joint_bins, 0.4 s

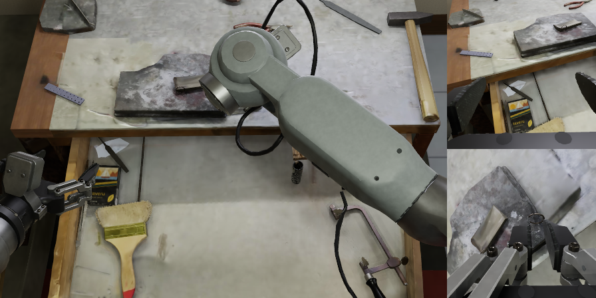R joints 14 79 -41 62 142 7 72, 722 26 58, 48 11 -87, -62 -66 -43, 17. L joints 5 -7 44 -121 -88 12 -22, 558 269 111, 84 -23 -50, -26 -96 0, 84. Camera 117 -9 859, 52 5 -85, 2 -100 -5

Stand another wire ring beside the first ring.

135 127 99 144 111 111 114 32 128 128 128 128 128 128 128 213
